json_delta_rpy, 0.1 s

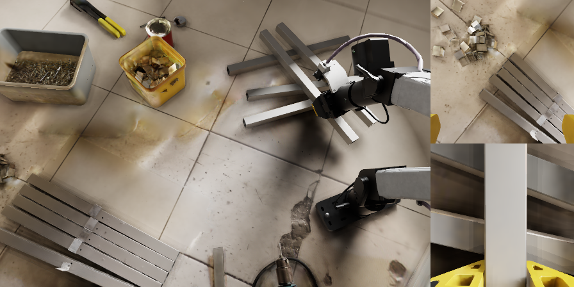R 258 -437 35, 41 7 -91, 16 -99 -1, 22. L 255 378 300, 40 -14 -90, -6 -99 13, 87. Camera 0 -12 683, 36 -17 -92, -36 -93 3

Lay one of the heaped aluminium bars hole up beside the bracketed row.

{"right": {"position": {"x": -1.4, "y": 2.9, "z": 19.5}, "rotation": {"roll": 0.2, "pitch": -0.3, "yaw": 0.0}, "grip": 0.00}, "left": {"position": {"x": -5.8, "y": -25.0, "z": -0.2}, "rotation": {"roll": -4.0, "pitch": 1.0, "yaw": -0.4}, "grip": 0.85}}
